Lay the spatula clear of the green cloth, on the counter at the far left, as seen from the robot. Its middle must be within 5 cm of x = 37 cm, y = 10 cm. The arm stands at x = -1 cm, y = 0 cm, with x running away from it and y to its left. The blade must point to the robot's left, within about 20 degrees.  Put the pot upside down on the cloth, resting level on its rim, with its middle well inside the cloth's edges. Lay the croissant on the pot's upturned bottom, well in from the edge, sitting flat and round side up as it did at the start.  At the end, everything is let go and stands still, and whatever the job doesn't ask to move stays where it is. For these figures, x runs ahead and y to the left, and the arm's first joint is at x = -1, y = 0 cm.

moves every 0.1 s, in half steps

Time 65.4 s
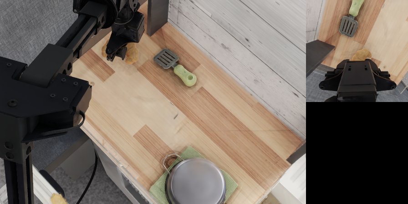C569 R487682345499600499538501593031

R500494500
R501496502
hold
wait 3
R513494479500504500500
R523490459498512499500
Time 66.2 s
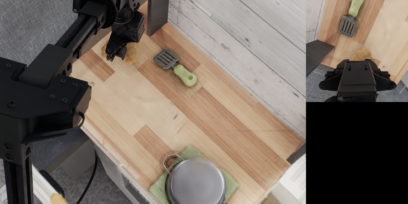C569 R487681343499600498538502592031

R533486444499514498500
R541486435502514499500
R539488436502512499500
R540488438501512498500
R542490437501512498500
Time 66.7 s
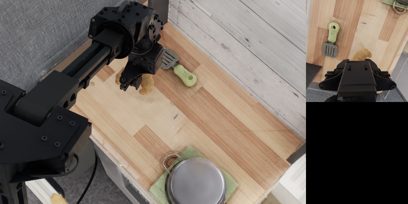C569 R494678328497600495548505588031

R538490440501510498500
R540490440503512497500
R542490437503512497500
R540492438503512497500
R539494436501512498500
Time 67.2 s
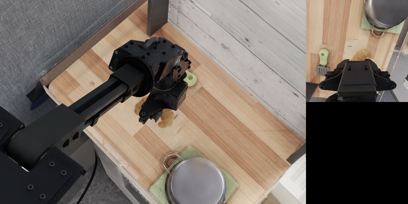C569 R503676313497600496556505583031

R540492433501512498500
R540494438501510498500
R539494436501512496500
R540496431501512496500
R537496436503512497500
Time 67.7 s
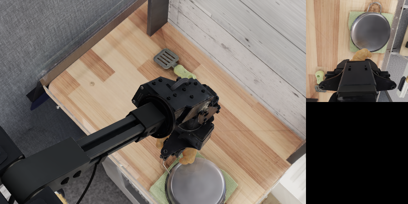C569 R511674299497600497562504578031

R536502439501512498500
R532506446501512498500
R526508454501510498500
R520508463501508498500
R515506473
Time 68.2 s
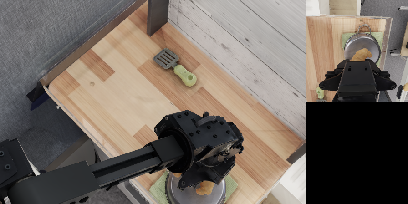C569 R517675289497600498568504573031

R507514483
R502520493
R499520496
R501520498
R501516498
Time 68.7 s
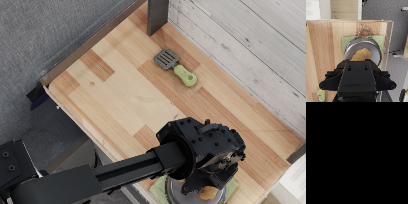C569 R519677288499600500569501573031

R499520496
R499520496499502498500
R499516496
R499510496498500501514
R501506498500500500511
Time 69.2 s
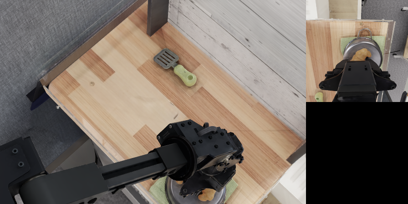C569 R518679287499600499569501573038

R501504498500500500506
R499504498
R499504498
R501504498
hold
hold
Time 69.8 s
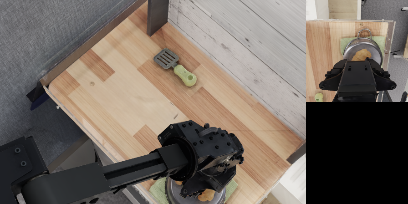C569 R519679287499600499569501572041

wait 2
R497470503
R495440504
R495414506502500501508
R499396509506500498508
R500410508505500496508
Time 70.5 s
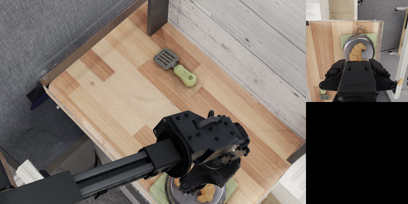C569 R518666287497600498569504572049

R502428508503498497505
R499462504
R501482504
R499492502
R497492503
R497492503
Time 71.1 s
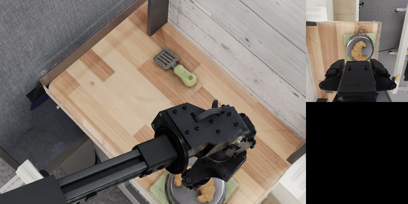C569 R518660287498600498569503572051

R497492503
R499494502
R501496502
hold
hold
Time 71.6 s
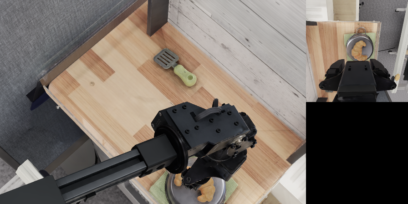C569 R518659287498600499569503572051

hold
hold
hold
hold
hold
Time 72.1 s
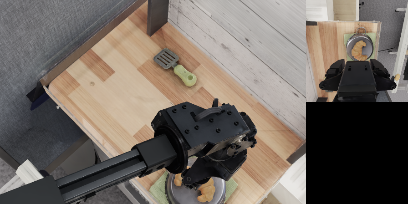C569 R518659287498600499569503572051

hold
hold
hold
hold
hold
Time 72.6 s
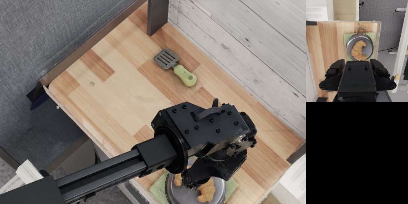C569 R518659287498600499569503572051

done
